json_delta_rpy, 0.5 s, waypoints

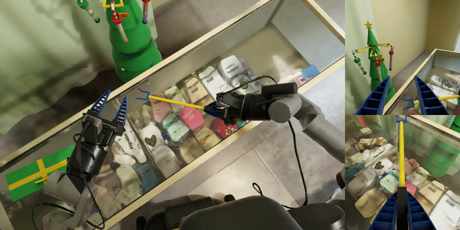R 399 -169 12, 34 66 -67, 89 -46 0, 16. L 452 131 228, 82 -58 -3, -58 -82 1, 47. Camera 186 31 910, 25 -6 -97, -25 -97 0

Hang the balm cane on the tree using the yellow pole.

{"right": {"position": {"x": 0.3, "y": 0.0, "z": 0.1}, "rotation": {"roll": -0.3, "pitch": 0.7, "yaw": -0.2}, "grip": 0.44}, "left": {"position": {"x": 0.3, "y": -0.2, "z": 0.0}, "rotation": {"roll": 0.1, "pitch": -0.2, "yaw": -0.1}, "grip": 0.47}}
